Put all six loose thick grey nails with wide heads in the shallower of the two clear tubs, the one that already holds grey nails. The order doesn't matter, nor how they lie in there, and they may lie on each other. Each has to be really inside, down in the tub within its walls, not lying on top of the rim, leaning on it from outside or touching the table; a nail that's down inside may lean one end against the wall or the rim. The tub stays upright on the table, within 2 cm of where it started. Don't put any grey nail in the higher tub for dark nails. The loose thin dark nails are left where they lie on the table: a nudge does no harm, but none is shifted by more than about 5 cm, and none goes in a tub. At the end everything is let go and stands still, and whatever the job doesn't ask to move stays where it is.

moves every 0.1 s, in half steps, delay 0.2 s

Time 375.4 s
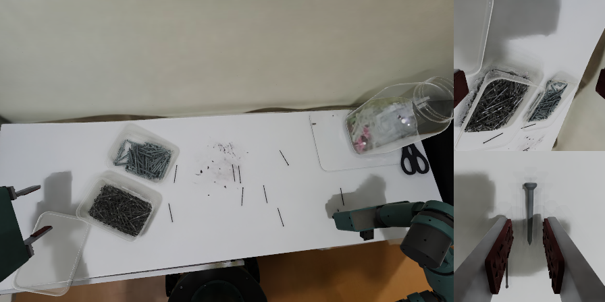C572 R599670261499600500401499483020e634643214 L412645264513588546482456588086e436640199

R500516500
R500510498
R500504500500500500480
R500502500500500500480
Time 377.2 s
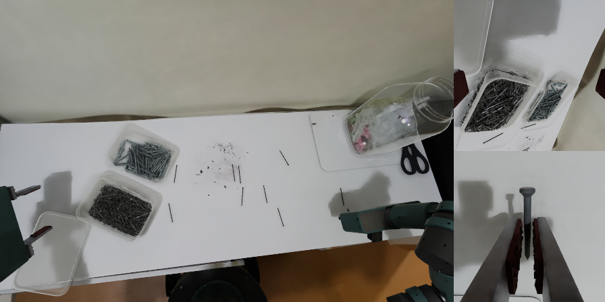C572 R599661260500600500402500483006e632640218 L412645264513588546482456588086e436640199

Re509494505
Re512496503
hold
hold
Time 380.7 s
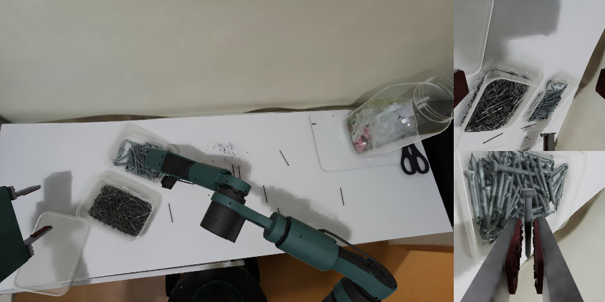C572 R469658296439572532426433511006e573614230 L412645264513588546482456588086e436640199

R500514500
R500520500
R500516500
R500508500500500500514
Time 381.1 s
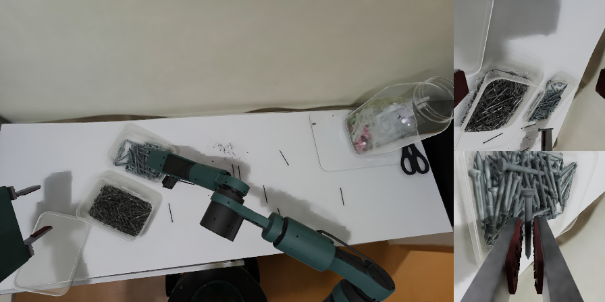C572 R469662296439572532426433511006e573615229 L412645264513588546482456588086e436640199

R500506498500500500514
R500492498500500500508
R500476500
R500472502500500500540
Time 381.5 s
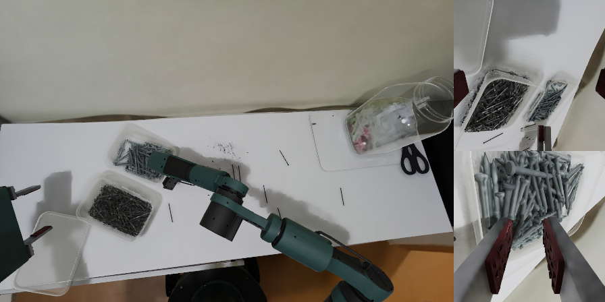C572 R469664295439573532426433511019e572615229 L412645264513588546482456588086e436640199

R500474502500500500540e496500498
R500472500500500500540e496502498
R498472498500500500532
R500484500500500500515
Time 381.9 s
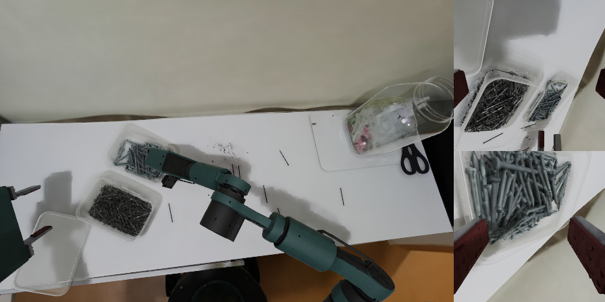C572 R469658296439573532426433511062e572614229 L412645264513588546482456588086e436640199

hold
hold
hold
hold
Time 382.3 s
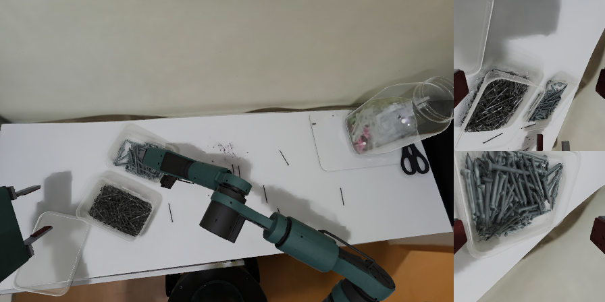C572 R469656295439573532426433511085e573614230 L412645264513588546482456588086e436640199

R506502501e506504501
R524506501494502499500e515506506
R550512502484504496500e529508513
R572516500479504493500e540510521
R591514496477504491500e554514522
R610510491473504491500e564516524
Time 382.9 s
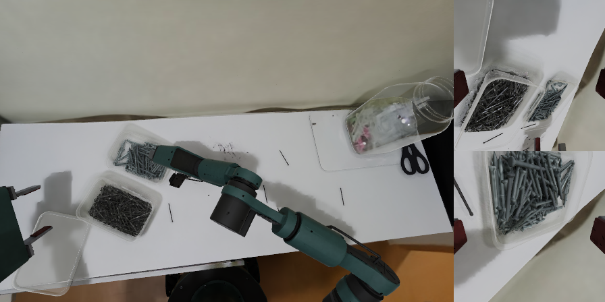C572 R477657295441576527425436517085e577616232 L412645264513588546482456588086e436640199

R625506482471502491500e574518523
R636498476471498489500e580516521
R645488468473496487500e584512520
R651480461475496487500e589512514
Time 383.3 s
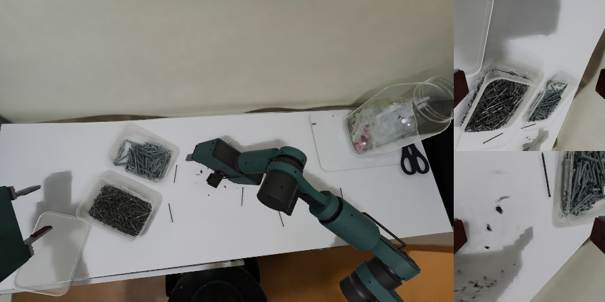C572 R505659291448585508420449532085e594620237 L412645264513588546482456588086e436640199

R654476455477494487500e590512508
R654472454479492488500e586508504
R649470451483490488500e581506499
R637470451487490486500e573502496
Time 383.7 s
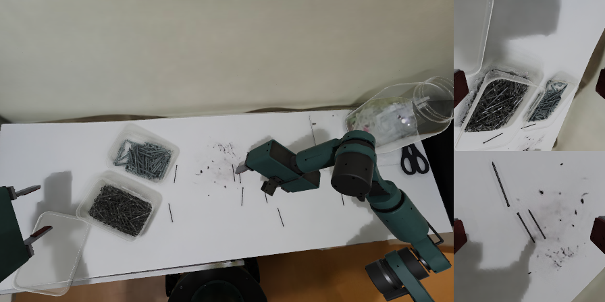C572 R534654283456589492415461535085e610622240 L412645264513588546482456588086e436640199

R622474458491490487500e565500495
R599478463495490489500e553500494
R574484472497494492500e539500494
R542492485e523500497
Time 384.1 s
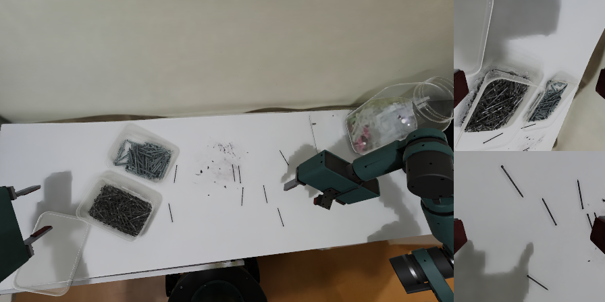C572 R565648272467592480408474531085e625622239 L412645264513588546482456588086e436640199

R515498496e508500499
hold
hold
hold
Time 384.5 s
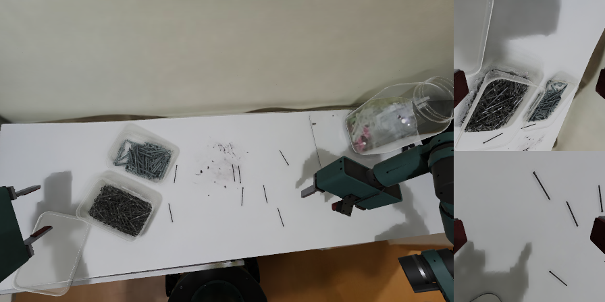C572 R570647270469593479408476530085e630622238 L412645264513588546482456588086e436640199

hold
hold
hold
hold
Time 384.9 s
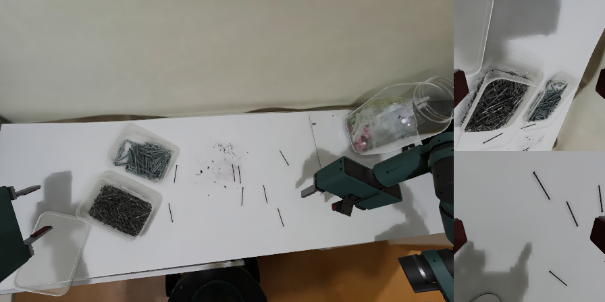C572 R570647270469593479408476530085e630622238 L412645264513588546482456588086e436640199

hold
hold
hold
hold
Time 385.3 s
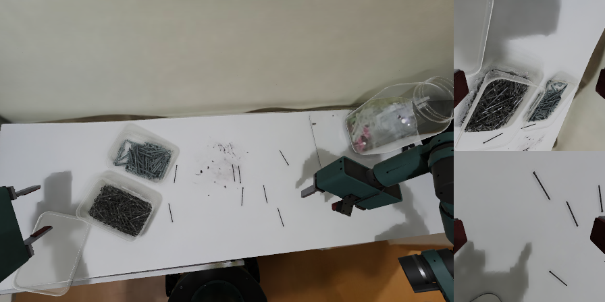C572 R570647270469593479408476530085e630622238 L412645264513588546482456588086e436640199

hold
hold
hold
hold
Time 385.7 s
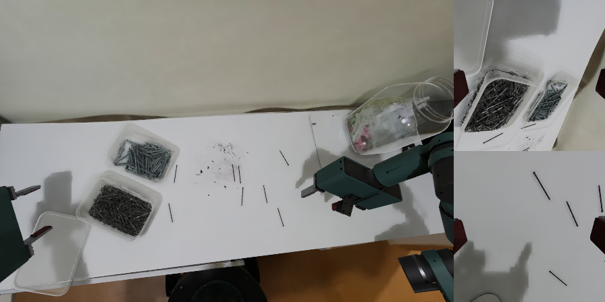C572 R570647270469593479408476530085e630622238 L412645264513588546482456588086e436640199

done
